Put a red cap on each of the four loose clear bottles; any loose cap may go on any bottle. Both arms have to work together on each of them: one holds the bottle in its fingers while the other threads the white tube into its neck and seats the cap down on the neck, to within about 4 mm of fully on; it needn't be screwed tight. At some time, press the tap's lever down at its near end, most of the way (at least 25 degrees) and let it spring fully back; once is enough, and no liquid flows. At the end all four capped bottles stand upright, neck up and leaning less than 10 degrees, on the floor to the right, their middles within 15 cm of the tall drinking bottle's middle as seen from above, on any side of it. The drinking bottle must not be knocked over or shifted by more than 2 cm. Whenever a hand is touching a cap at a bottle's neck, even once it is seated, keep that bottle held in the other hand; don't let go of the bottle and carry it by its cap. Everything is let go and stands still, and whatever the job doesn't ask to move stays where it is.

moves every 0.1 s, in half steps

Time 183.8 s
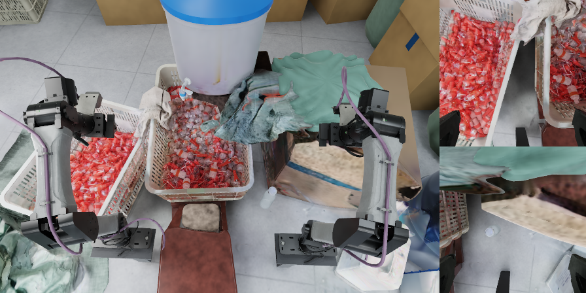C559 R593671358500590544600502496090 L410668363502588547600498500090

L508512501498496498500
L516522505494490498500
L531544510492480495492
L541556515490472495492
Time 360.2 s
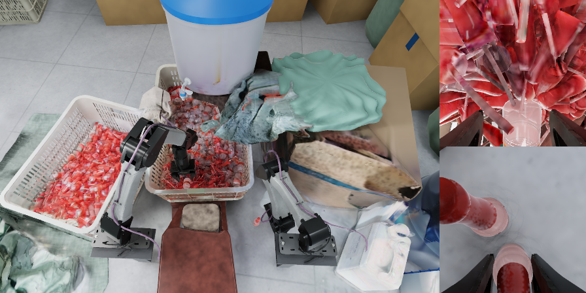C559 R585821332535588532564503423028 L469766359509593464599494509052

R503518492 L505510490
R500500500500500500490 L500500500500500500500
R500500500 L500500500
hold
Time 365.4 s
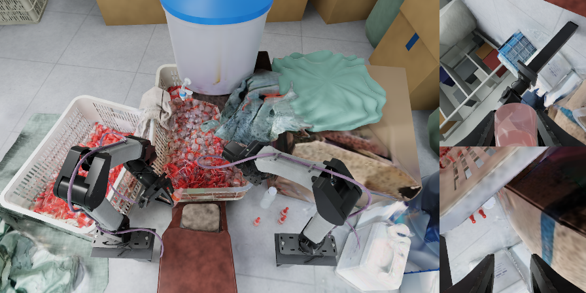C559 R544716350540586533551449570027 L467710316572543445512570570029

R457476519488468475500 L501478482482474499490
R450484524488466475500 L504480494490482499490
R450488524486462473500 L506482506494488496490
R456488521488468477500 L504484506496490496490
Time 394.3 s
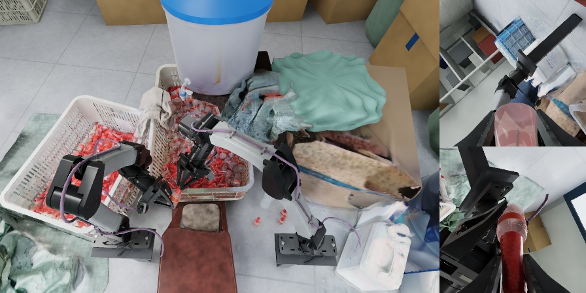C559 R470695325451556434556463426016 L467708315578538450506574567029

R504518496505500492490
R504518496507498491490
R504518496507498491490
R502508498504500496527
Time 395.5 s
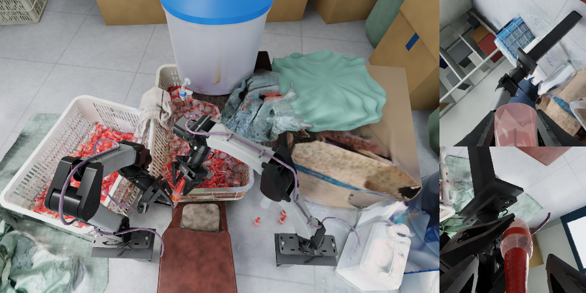C559 R470698324457567440566477428053 L467707315578539451506574567029

R499518484538468503500 L498506498
R497516486540470505500 L498504500
R497518490539470505500
R498512496531478506500
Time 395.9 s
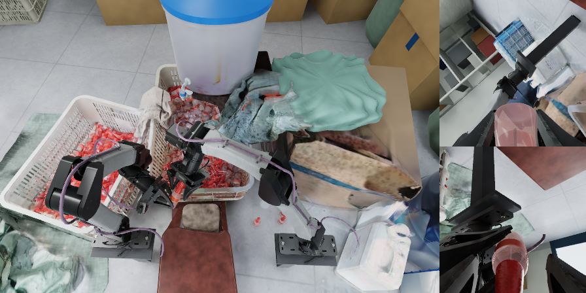C559 R469702321465577447575490435053 L467708315577539450505574567029

R496506498529480508500
R496504496531482510500
R496500494531482510500
R493494490531482512500
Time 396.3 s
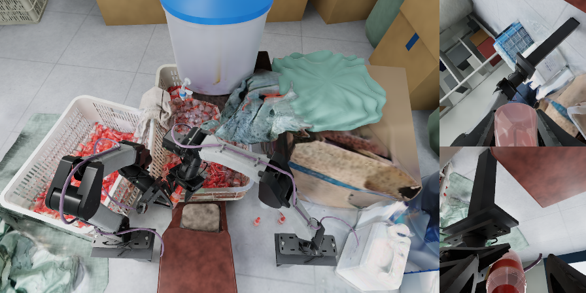C559 R469706320470583454580496440053 L466708315576540450505574567029

R485484491531480518500 L504498502
R485480491525484516500 L504496504
R485478491517488515500 L504496504
R485478491509490515500 L504496504
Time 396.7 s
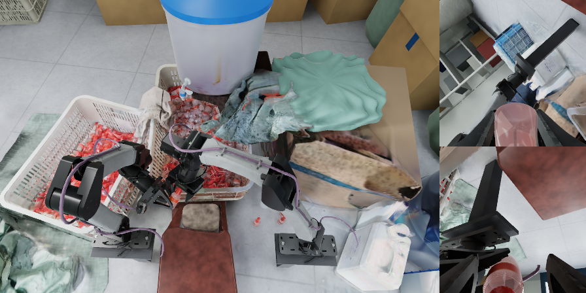C559 R470707321471587461582502444053 L466708314576541449505574567029

R485478489505492514500 L504496504
R487478489503492514500 L504496504
R487476489503492514500 L504496502
R487478489503492512500 L504496502
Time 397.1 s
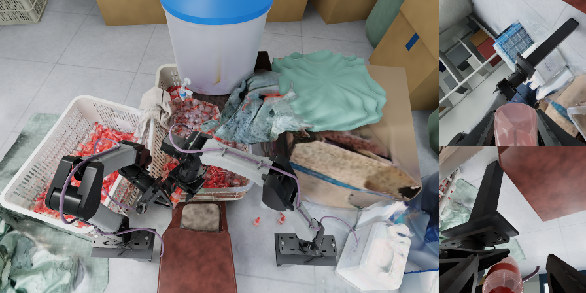C559 R470707321470588462583504445053 L466708315576540450505574567029

R487478489501494512500 L504496502
R487482491501496510500 L502498502
R487488493499498508500
R492496497
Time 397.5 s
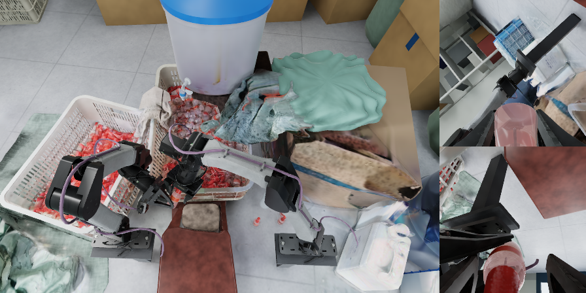C559 R468703318467586462585510448053 L467708315578538451505574567029

R498504504
R507508508 L496504496
R509508507498502494500 L496504496
R509508507498502494500 L496504496
R507506508 L496504496
R504506506 L496504496
R504506504 L496504496
R504506502 L496504496
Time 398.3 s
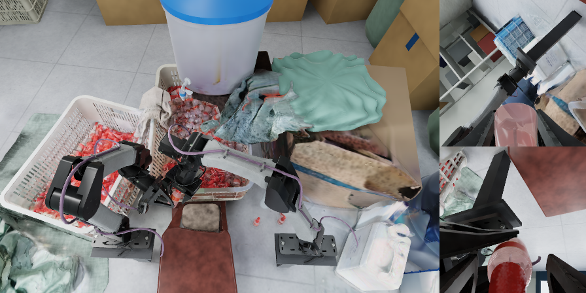C559 R467703318466586462585510448053 L467707315579538451506574567029

R504506502 L496504496
R504508502 L496502496
R504508504
R504508504
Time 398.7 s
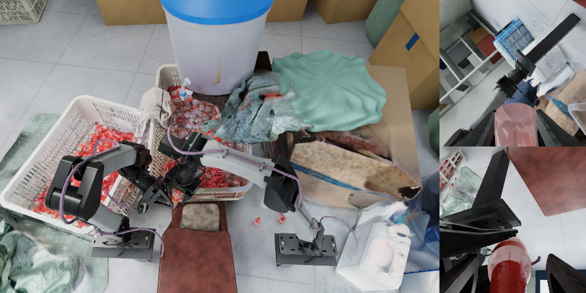C559 R467703318466586461585509448053 L467708315578539451505574567029

R504506504
R502502504
hold
hold
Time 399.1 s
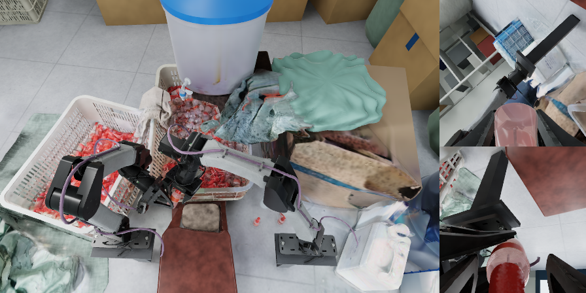C559 R467703318467586461585509448053 L467708315577540450505574567029

R498500502502502502480
R496498504500502502480
R496498502500502502460
R498498502500502500466
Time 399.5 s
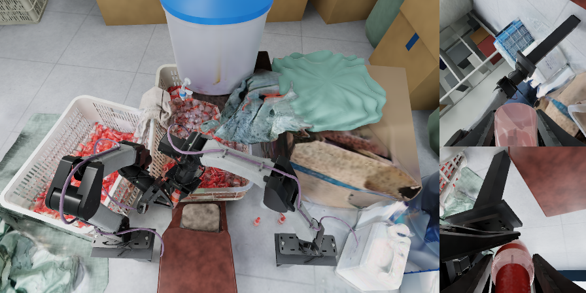C559 R467703319466586461585510448030 L467708315577539450505574567029

R502500500500502498470
R502500500500502500471
R502498500500502500471 L502500502500500500524
L502500502500500500524
R502500500 L492498503500500500522
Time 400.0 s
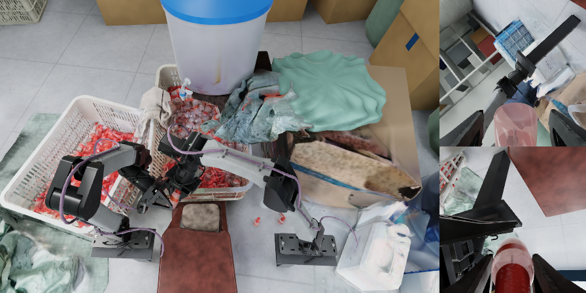C559 R467703319466586461585510448030 L467708315577539450505574567052

L484498503
L463498509
R500498500 L444498508
R508506493502496500490 L442498506
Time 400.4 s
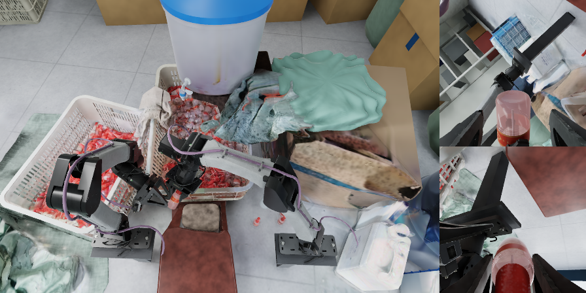C559 R467704318467586461585509447030 L461707318580539454503574568052

R517516487504492500490 L448498498498510500500
R536532475508484497490 L467498492502514500500
R546534466512476499490 L479500492504514502500
R545528464514472503490 L489500491504512504500
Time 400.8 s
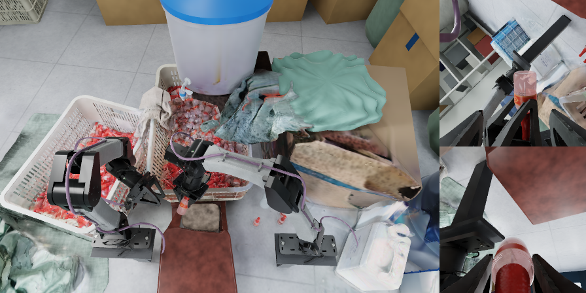C559 R475713315475588460587502451030 L456707318578541453505571570052

R541528461517468509490 L492502499508512505500
R539532457515466509490 L492502507517512507500
R541536459515464509490 L493504513525514508500
R524520472513472511490 L495506508521512506500
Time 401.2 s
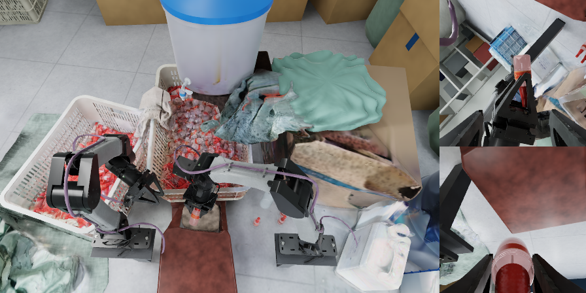C559 R484721308482590460593502463030 L455707320575546453506566575052

R526522472513470511490 L495510512523514508500
R528526470511470513490 L495514516525514510500
R541536461511466511490 L494514523533516510500
R528526468509472511490 L496512520527512508500
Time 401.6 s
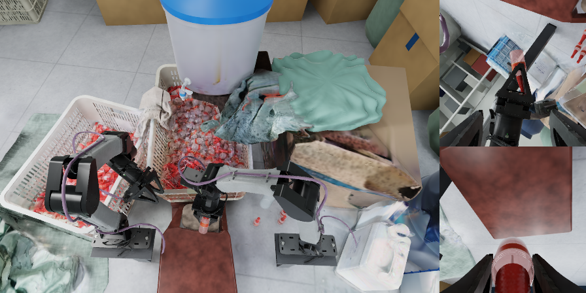C559 R492728303487591461597503475030 L455707321571554454509558581052

R526526470509470513490 L496512522527512510500
R526528470509468515490 L496512524529512510500
R539538463509464513490 L494512529535514511500
R526526472507470513490 L496512526529510510500
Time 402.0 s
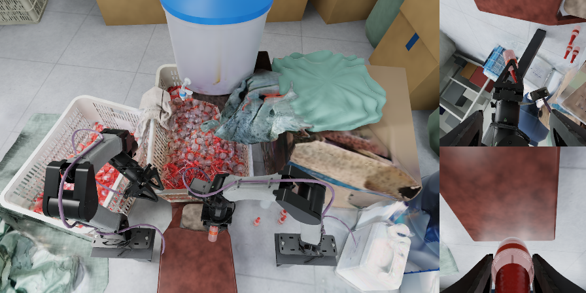C559 R500735298491592461599505488030 L454707324566562458512547587052

R526528474507470513490 L496512528529510510500
R528532476507468517490 L496512530529510510500
R542542469507464515490 L497510536535512511500
R528530476507470513490 L496508532529510510500
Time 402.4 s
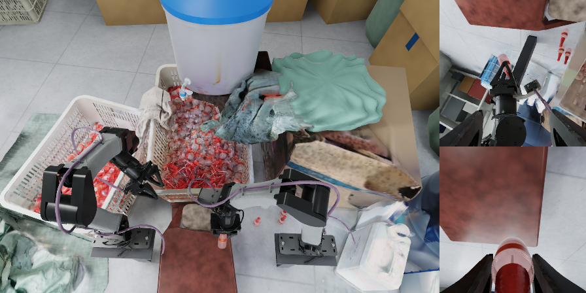C559 R509743293494592461600506500030 L454708326562569462516537592052

R527530482507470515490 L497508534531510510500
R529534486507468517490 L497508536533510510500
R545544483507464515490 L499506540537512511500
R531532486505468512490 L499504536533510510500
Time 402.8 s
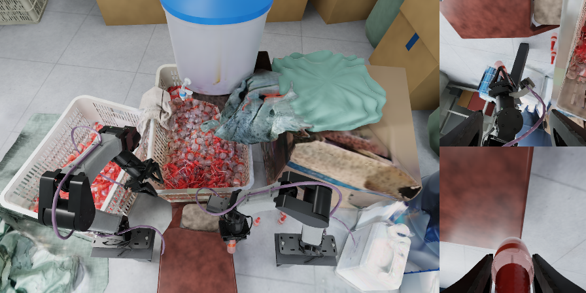C559 R517750291497592462599509512030 L453708329557576468519526595052

R529532492507468512490 L499504540533510510500
R534536499507468512490 L499506542535510509500
R556548498507466508490 L500504548539512511500
R546538498504472506490 L501502544535508507500
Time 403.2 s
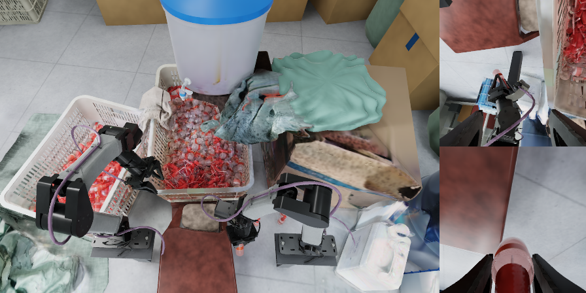C559 R525755289499593463596511525030 L453708332552581474523515596052

R545540507504472504490 L502500546535508507500
R547544512504472504490 L502500548537510509500
R565552515504470500490 L502498552541512511500
R555540510504474498490 L504496548537510507500
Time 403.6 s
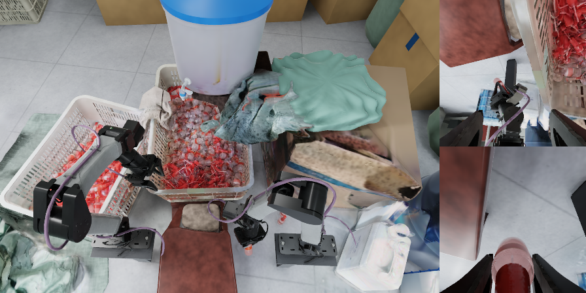C559 R534762291504593465593510535030 L453708335548586482527505596052

R551540514502472500490 L502494552539510507500
R552544518502470504490 L504494554541510507500
R568552521502468502490 L504492558545512509500
R557540512500472500490 L506492554539512507500
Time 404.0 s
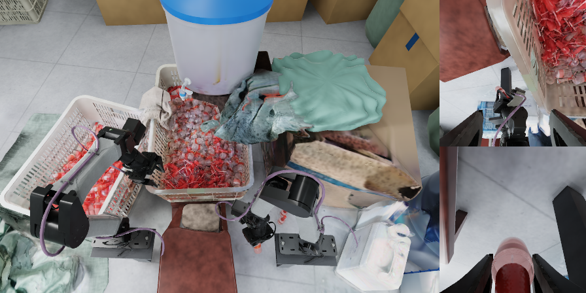C559 R544768293508593465590508544030 L453707338544589491531495595052

R547542516500468506490 L504490556541512507500
R542550525501468512490 L507490560543512509500
R556560528501466514490 L507486562549514508500
R551568532506462522490 L509482567555516510500
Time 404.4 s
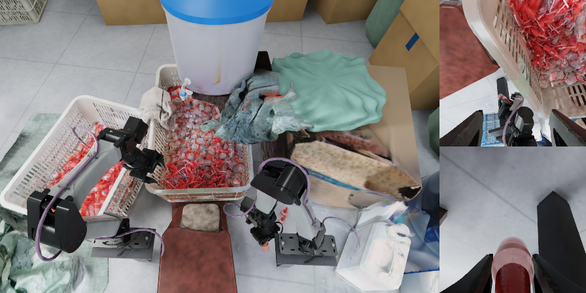C559 R553776296509593465585511552030 L453706342540592501537483591052

R535572539510458531490 L508480574557516512500
R513560539513462533490 L507484568549514510500
R498560550519462541490 L508484572553514512500
R496560552525462542490 L508480576557514514500
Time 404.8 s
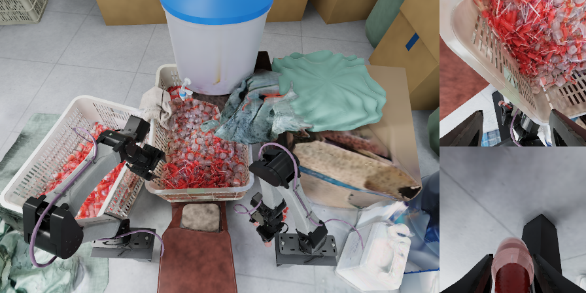C559 R557786302500596471576519562030 L453704347536592514544470584052

R498562556529462544490 L510474579565516515500
R498558558535464543490 L508474584567516517500
R491550565543462543490 L509472586568516519500
R487544567547462540490 L509468590570516519500
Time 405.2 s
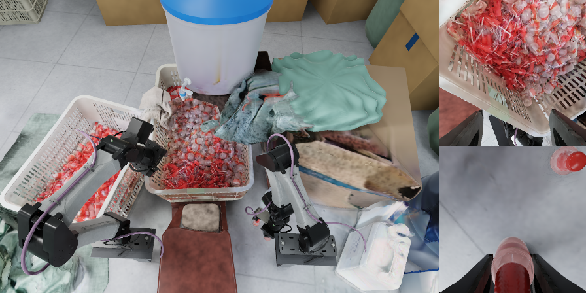C559 R560796310486598485566521572030 L454702354531589533554455571052

R489538569551462536490 L509462592570514519500
R491536571555464534490 L509456592572514519500
R493548569554466528490 L511450591572512519500
R493562567556468524490 L513448589572512519500
